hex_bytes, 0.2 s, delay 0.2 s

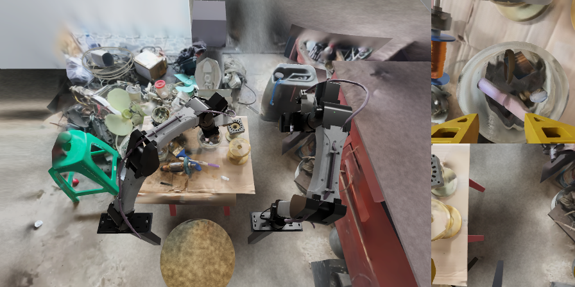R 309 665 461, -2 87 48, 100 1 3, 94. L -2 850 559, 14 94 31, 37 24 -90, 31. Camera 988, 2 87 50, 100 -2 0

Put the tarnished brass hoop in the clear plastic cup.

8008008008008008000008007FD7FB800800800AEA
